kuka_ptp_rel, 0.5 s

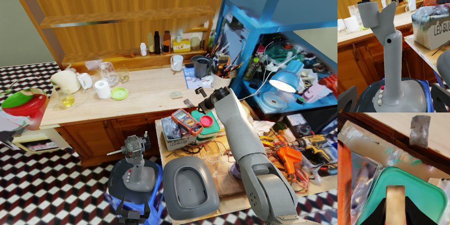R joints -34 -2 7 53 37 -44 53, 774 -127 199, 36 32 -88, 63 -78 -3, 23. L joints -39 4 -5 -96 -13 -25 -12, 331 203 126, 99 -1 -11, -3 -97 -22, 89. Torso joints -269. Base. Camera 160 58 929, 63 0 -78, 0 -100 0

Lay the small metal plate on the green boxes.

R: PTP_REL {A1 -2.73, A2 2.98, A3 -2.02, A4 -7.66, A5 -0.51, A6 2.47, A7 -4.56}
R: GRIP(0.0)
SET_base({forward 0.0, left 0.0, turn_left 0.14})
